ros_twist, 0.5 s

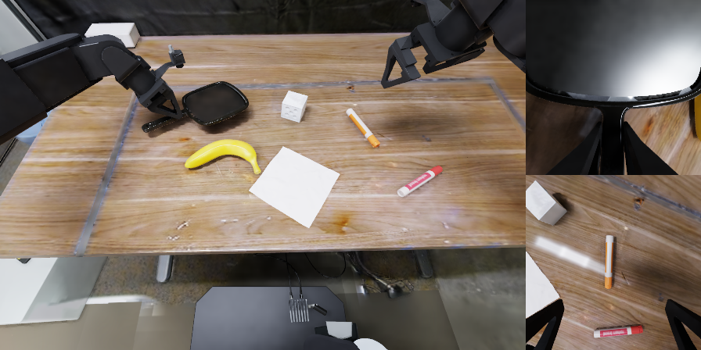R 600 -246 178, 28 13 -95, 42 -91 0, 99. L 644 244 36, -1 -44 -90, -81 -52 26, 21. Base. Camera 218 27 463, 50 0 -87, 0 -100 0

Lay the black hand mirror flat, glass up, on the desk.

right_twist: {linear: {x: 0.000, y: 0.000, z: 0.000}, angular: {x: 0.00, y: 0.00, z: 0.00}}
right_gripper: {position: 0.099}
left_twist: {linear: {x: -0.001, y: 0.099, z: -0.029}, angular: {x: 0.10, y: -0.26, z: -0.36}}
left_gripper: {position: 0.000}
cmd_vel: {linear: {x: 0.000, y: 0.000}, angular: {z: 0.000}}
